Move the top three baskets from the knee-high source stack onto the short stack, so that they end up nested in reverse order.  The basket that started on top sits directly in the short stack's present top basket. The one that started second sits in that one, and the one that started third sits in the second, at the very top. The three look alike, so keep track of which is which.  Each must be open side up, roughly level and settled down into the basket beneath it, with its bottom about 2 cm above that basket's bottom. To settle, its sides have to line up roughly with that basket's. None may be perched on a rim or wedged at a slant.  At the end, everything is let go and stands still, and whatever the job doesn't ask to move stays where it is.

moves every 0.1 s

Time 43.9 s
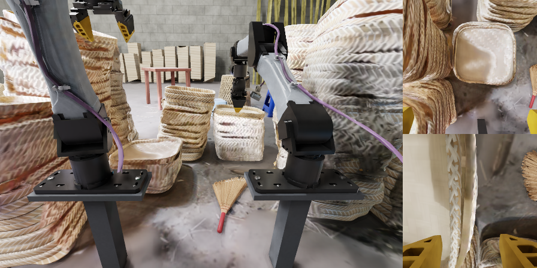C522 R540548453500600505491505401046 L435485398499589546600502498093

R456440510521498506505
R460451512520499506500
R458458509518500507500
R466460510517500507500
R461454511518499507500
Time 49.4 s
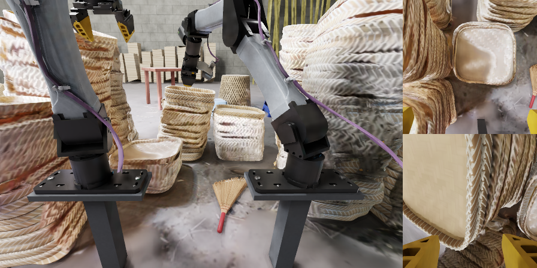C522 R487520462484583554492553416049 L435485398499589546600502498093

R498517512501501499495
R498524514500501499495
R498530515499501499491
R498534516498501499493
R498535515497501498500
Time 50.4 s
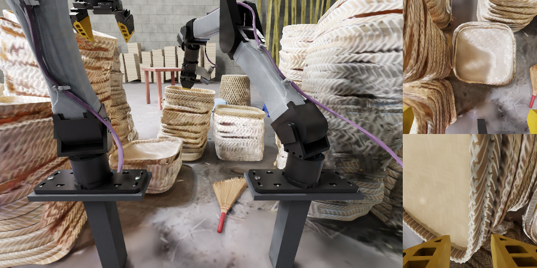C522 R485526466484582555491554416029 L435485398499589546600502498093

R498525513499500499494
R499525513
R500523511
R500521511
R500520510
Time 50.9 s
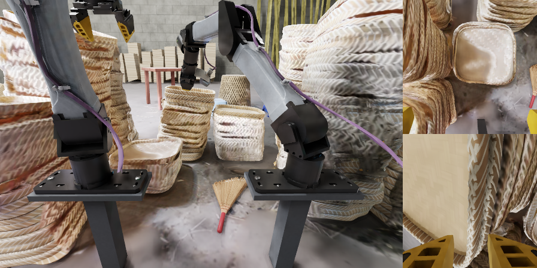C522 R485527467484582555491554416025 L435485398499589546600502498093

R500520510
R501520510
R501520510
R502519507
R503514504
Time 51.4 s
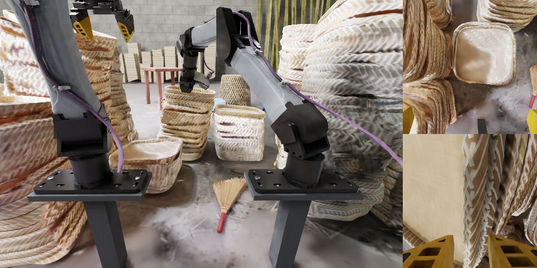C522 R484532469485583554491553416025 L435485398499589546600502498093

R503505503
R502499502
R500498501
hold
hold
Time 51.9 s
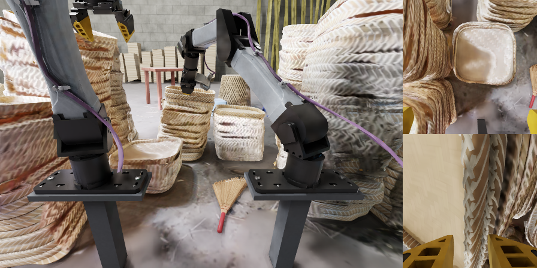C522 R485533469485583554491553416025 L435485398499589546600502498093

hold
R499499500500500500495
R499500499500500500495
hold
R500502498
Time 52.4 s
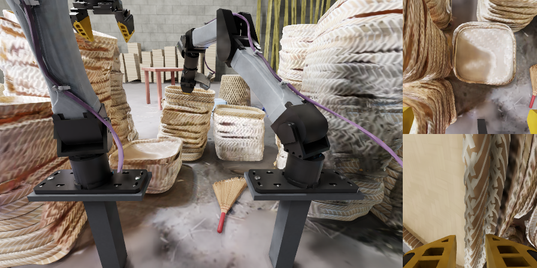C522 R485532470485582555491554416020 L435485398499589546600502498093

R500502499
R500502499
R500502499499500500495
R500502499499500500495
R500502499
R500502499
R500502499
R500501499
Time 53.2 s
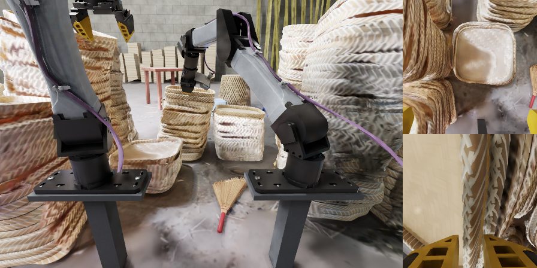C522 R485532470485582555491554416016 L435485398499589546600502498093

R500501498499500500485
R500500498499500500485
R500492497500500500489
R501485496501500501489
R501475494502500501489
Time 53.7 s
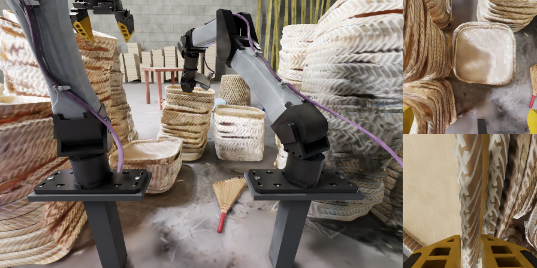C522 R485532469485583554491554416013 L435485398499589546600502498093

R502464494503500502490
R502459493504500502490
R501454494505500503490
R500458495505500503490
R500459497506500503490
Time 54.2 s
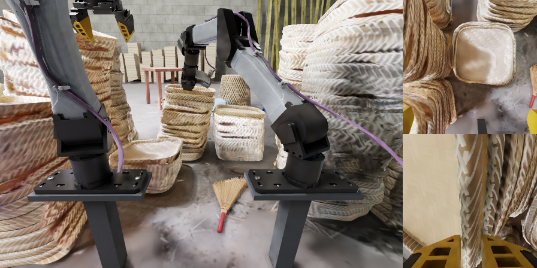C522 R486530468486584553492552415013 L435485398499589546600502498093

R500463498506500503490
R500466498506500503490
R500466498506500503490
R499466498506500503490
R500467498506500503490
R500472499505500503490
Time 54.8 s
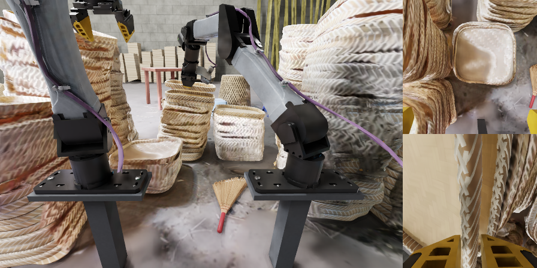C522 R486523468485581556491555417013 L435485398499589546600502498093

R501483499503500502490
R500498500
R499509501
R499512501
R499512501
R499512501
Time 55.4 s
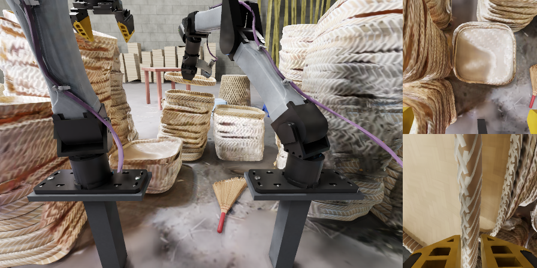C522 R486518468483579558490558419013 L435485398499589546600502498093

R499511501
R499510501
R499509501
R499509501
R498507502
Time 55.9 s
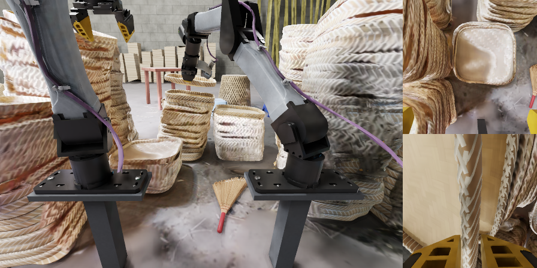C522 R486519467484580558490557418013 L435485398499589546600502498093

R498506502
R498505502
hold
R499496501
R499494501
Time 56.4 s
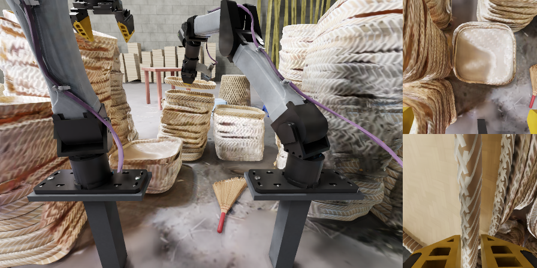C522 R486522468484581556490556417013 L435485398499589546600502498093

R500494501
R500494501
R500495501
R499495500
R500495500
R500495500
R500496500
R510497498
R521498497500501500490
R535498493
R546488495501501500490
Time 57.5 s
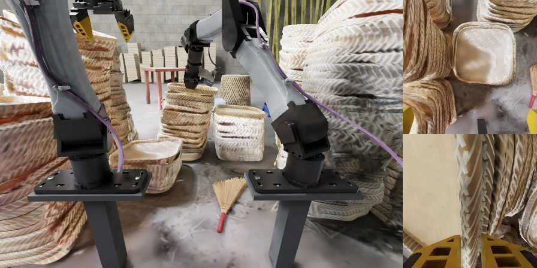C522 R491528465486584552490551415012 L435485398499589546600502498093

R546477498504501501490
R544474499505500501490
R543482495503499500490
R542490491
R544492490501498499490
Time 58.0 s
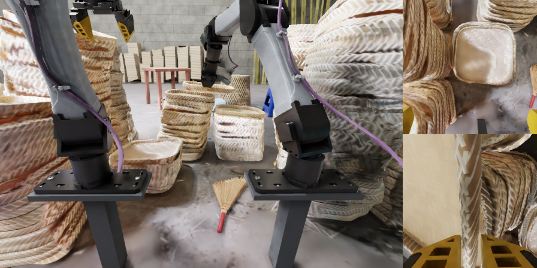C522 R509526464487584552487551415012 L435485398499589546600502498093

R545491491
R544488492502498499490
R544487492502498499490
R543488491
R543490489501498499490
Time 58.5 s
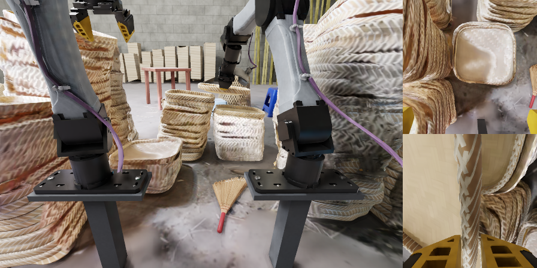C522 R528527461489585551486550414012 L435485398499589546600502498093

R543492488
R543493489501497499490
R542494488500497499490
R540500489500497499490
R537506488500497499490
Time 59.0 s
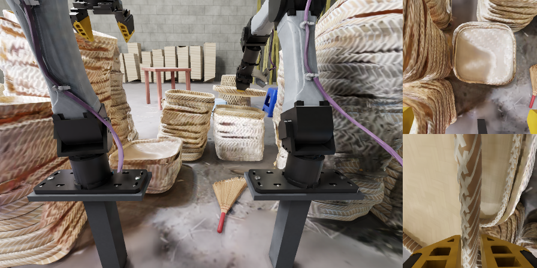C522 R546529459491586550484548414012 L435485398499589546600502498093

R525506489500497499490
R512512492501497499490
R501514496502496500490
R497516497502497500490
R495514498502497500490
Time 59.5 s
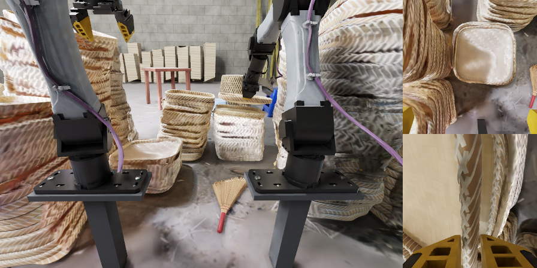C522 R552538456492587548485547413012 L435485398499589546600502498093

R494512500502497500490
R495513499
R495513498
R495514497
R494515497
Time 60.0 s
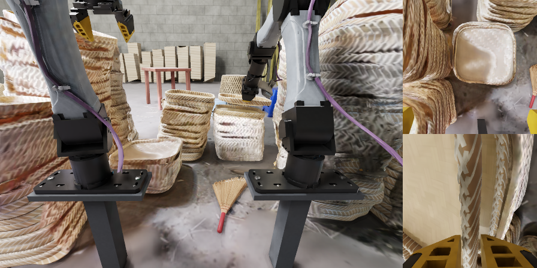C522 R552540457492586551485549414012 L435485398499589546600502498093

R493516496
R493519496
R492521495497498500490
R492520495497498500490
R493518494497498500490
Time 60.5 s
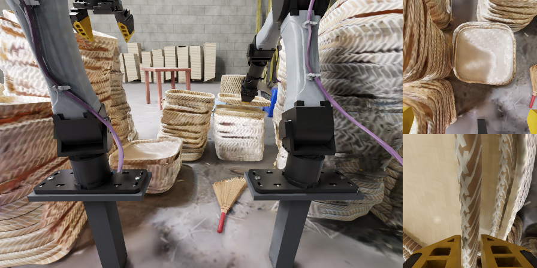C522 R551541458492585552485551415012 L435485398499589546600502498093

R494517494496498500490
R495516494496499500490
R495515494496499500490
R495515494496499500490
R496514494496499500490
R498510495
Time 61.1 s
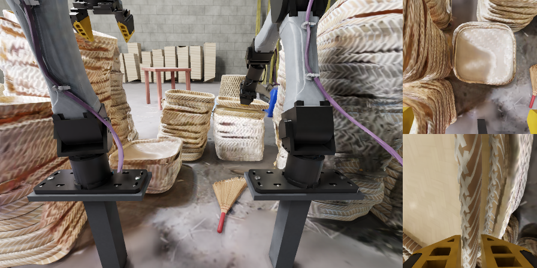C522 R550545457491586550486549414012 L435485398499589546600502498093

R500505497
hold
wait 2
R498501498
R497503497
R496505497
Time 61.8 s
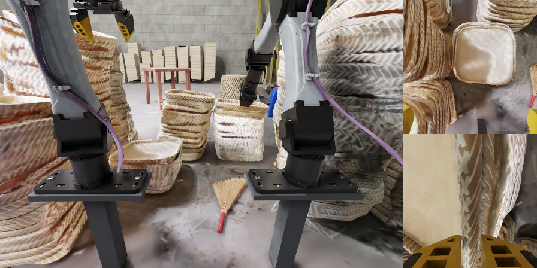C522 R549547455491587548487547413012 L435485398499589546600502498093

R495505499
R496502501
R498501503
R499502503
R500503503
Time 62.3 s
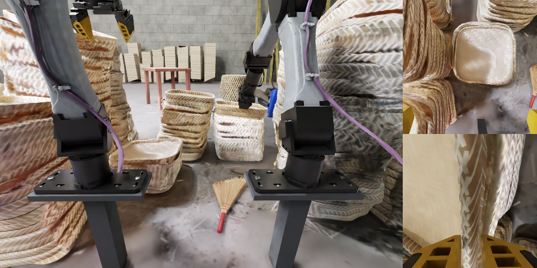C522 R548549455490587548487547413012 L435485398499589546600502498093

R500503502
R500502501501501500514
R500502501
R500502501
R500503499499501500489
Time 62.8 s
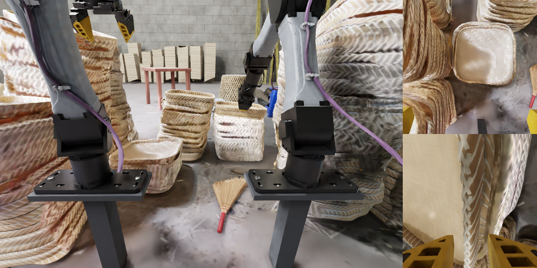C522 R548548456490586551487549414022 L435485398499589546600502498093

R500504497499501500489
R500504497498501500494
R500503497
R501501499
hold
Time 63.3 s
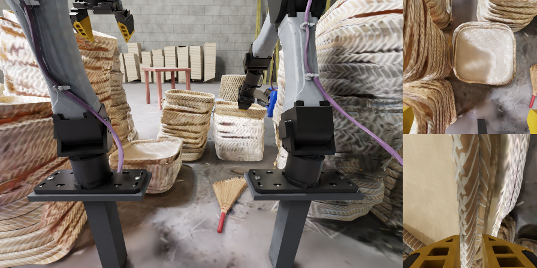C522 R547549455490586550487549414014 L435485398499589546600502498093

R501501499499500500511
R501501499499500500511
R501501499499500500506
hold
hold
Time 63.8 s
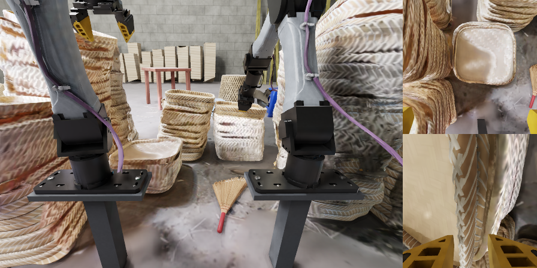C522 R547550455490586550487549414025 L435485398499589546600502498093

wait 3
R501498501
R501498501
R501498501
R501498501
R501498501
R500498501
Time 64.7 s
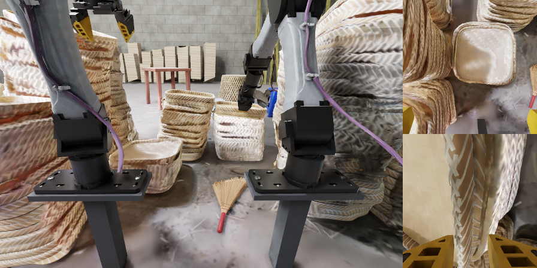C522 R547550455490587549487548413025 L435485398499589546600502498093

R500498501
R500498501
R500498501
R500498501
R500499501
R500489501501500500510
R501480501501500500510
R498465501501500500512
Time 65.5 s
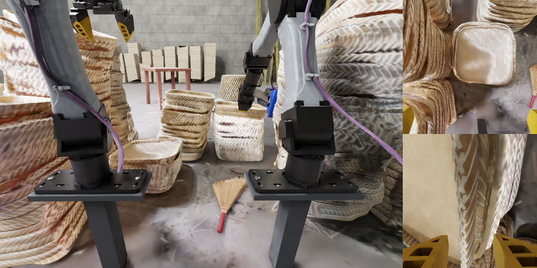C522 R547548455490587549487547413036 L435485398499589546600502498093

R496453500501500500507
R482454497501499500508
R470458494501498501505
R459463490
R455467490500498501505
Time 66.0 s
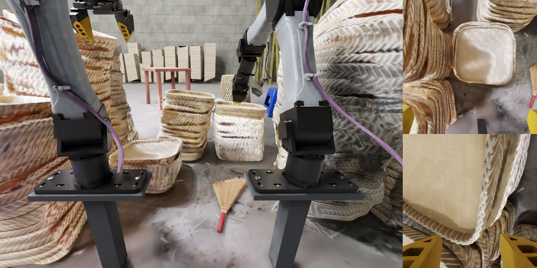C522 R538538456488587547490546412046 L435485398499589546600502498093

R457467492501500501505
R460466494502501501500
R473472495
R472476496501502501500
R469479497500501501500
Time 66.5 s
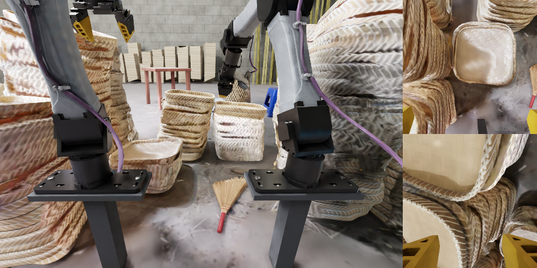C522 R523530456486587547492547412049 L435485398499589546600502498093

R461479499
R468489498
R468502497497501500500
R469508498496502500500
R463505503497502500500
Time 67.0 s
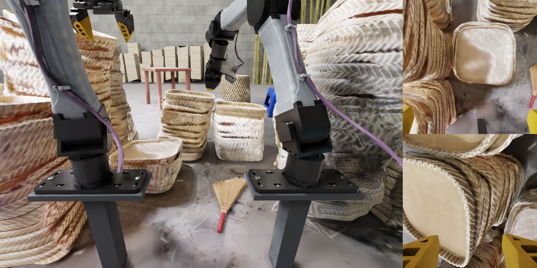C522 R509524458483586549493548413049 L435485398499589546600502498093

R469502501
R470501501498501500500
R476503501497502499500
R477504503497502499500
R478506500497501499500
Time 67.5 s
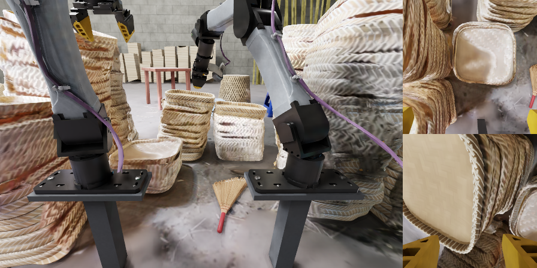C522 R496523461481585549493549413049 L435485398499589546600502498093

R482508497497501498500
R489507497497502498500
R491506498498502498500
R492506498498502499500
R491506498
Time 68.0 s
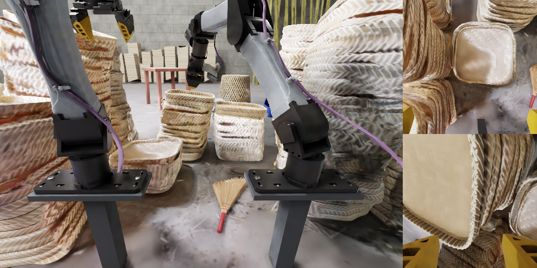C522 R491523461481586548494548412049 L435485398499589546600502498093

R490506498
R489506499
R489505499
R493506498
R496507497
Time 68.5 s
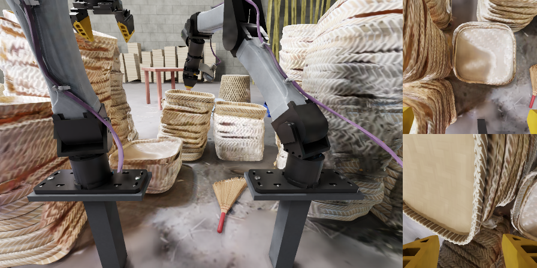C522 R488522462481586548493548412049 L435485398499589546600502498093

R499507497498501498500
R499506498
R498506498
R499506498
R499506498
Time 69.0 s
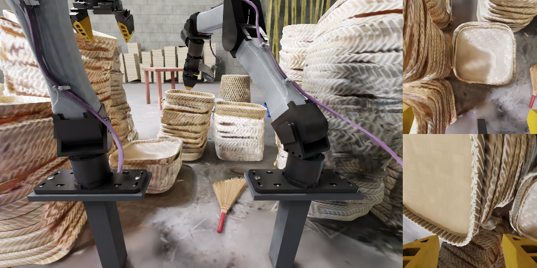C522 R488523461482586548494547412049 L435485398499589546600502498093

R499505498
R500504499
R500504499
R500503499
R500503499
R500503499
R500502499
R500502499
hold
R500502499
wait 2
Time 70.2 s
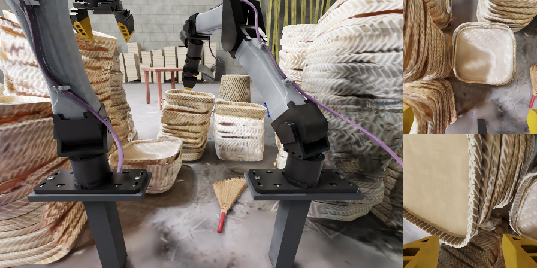C522 R487524461482586547493547412049 L435485398499589546600502498093

hold
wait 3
R500506504
R499513507499500501500
R499519511499500501494
R498521514500500501494
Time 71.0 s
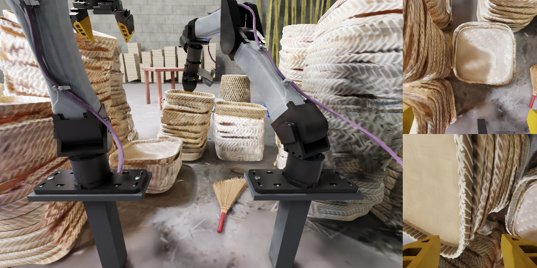C522 R487530461484589544494543410046 L435485398499589546600502498093

R497515517502500502491
R496506519505500503494
R496496518506500504500
R496491519507500505493
R496490519507500505493
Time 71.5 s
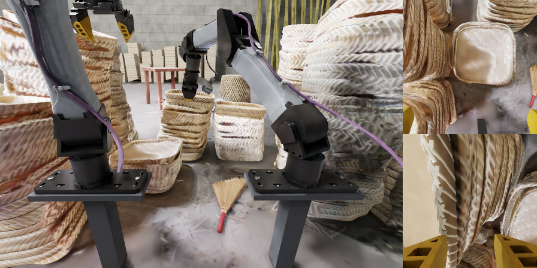C522 R487538462486590541495541409034 L435485398499589546600502498093

R495490519507500505500
R495492519507500505495
R495492519507500505495
R495490518507500505500
R496490518507500504500
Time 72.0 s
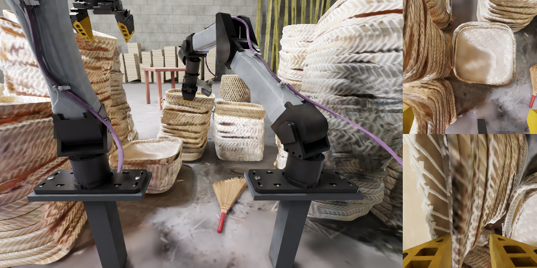C522 R486541463485590541495541409028 L435485398499589546600502498093

R496489517507500504500
R496488517507500504495
R496488517506500504495
R497486516506500504500
R498486514506500504500
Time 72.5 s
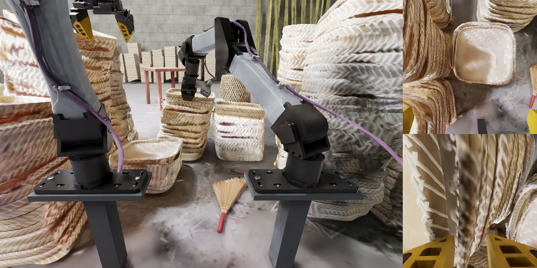C522 R485541465485589543494542410023 L435485398499589546600502498093

R500487510505500503500
R500487510505500503500
R500487510505500503500
R500488509504500503500
R500489508504500503500
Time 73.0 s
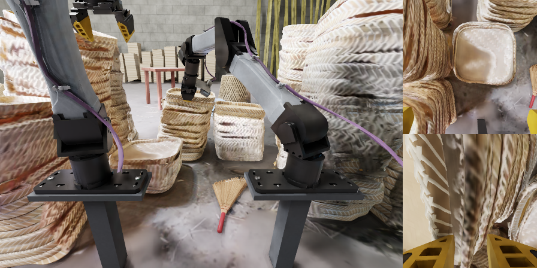C522 R485541466484588544494544410023 L435485398499589546600502498093

R501490506503500503500
R500493503
R499494500
R499495498
R499496498
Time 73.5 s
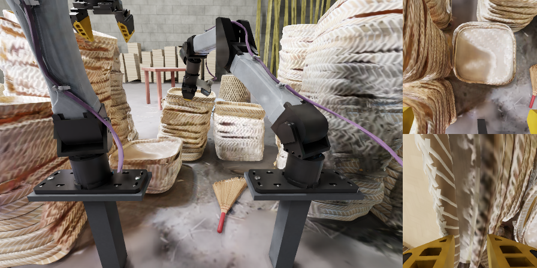C522 R485540468482587546493546411023 L435485398499589546600502498093

R500496498
R500496498
R500496498
R500496498
R500496498
R500497498
R500498499
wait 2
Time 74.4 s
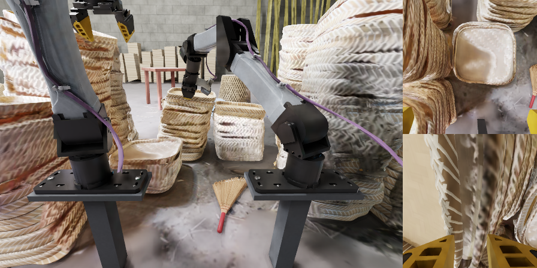C522 R485538468482587547492546412023 L435485398499589546600502498093

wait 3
R500497499
R500493499500499499500
R502490502502498499508
R504488504503498499508
R509495506503497499505
R513495509504497499500
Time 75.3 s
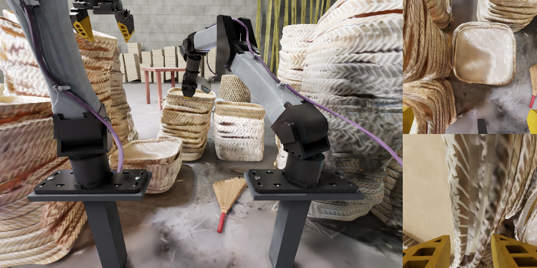C522 R486536469481586548496548412031 L435485398499589546600502498093

R513496509504498500500
R509499510504499500500
R503502509504499500500
R499502507503499501500
R499505506502499500495
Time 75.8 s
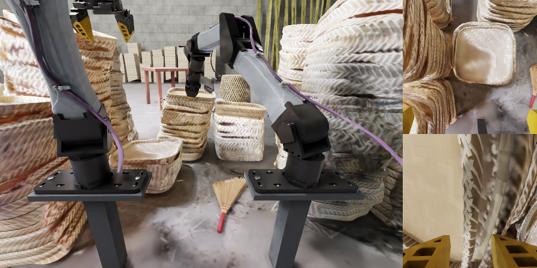C522 R489536471481585550497550414030 L435485398499589546600502498093

R500507506501499500495
R500509507501500500495
R499510508
R499511508
R499512508
R499512508
R499513509
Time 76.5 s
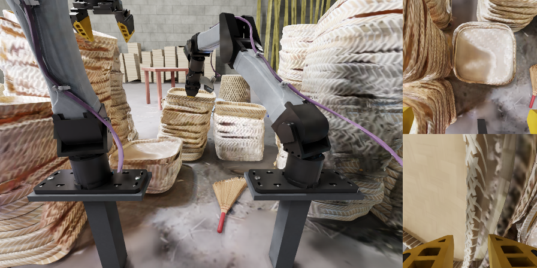C522 R488536471481584551498551414025 L435485398499589546600502498093

R499513508
R500514508
R500518506
R500518506
R500517506
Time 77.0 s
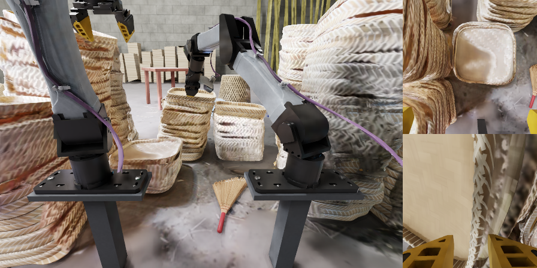C522 R488536473480583552498552415025 L435485398499589546600502498093

R501515504
R501508502
hold
hold
hold
